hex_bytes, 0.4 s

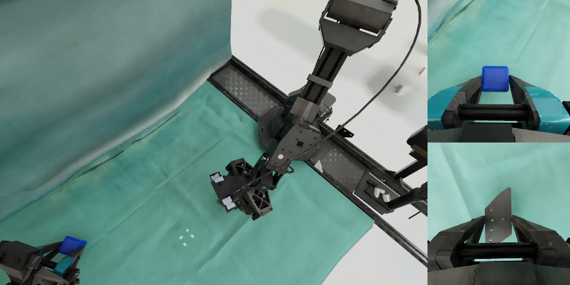R 62 644 160, -33 93 -14, -43 -2 90, 46. L -358 635 38, 20 69 69, 96 1 -29, 41. Camera 689, 0 89 47, 100 0 0

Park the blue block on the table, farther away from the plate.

7325D97F788C81967A60378E80187880680D80E7E1
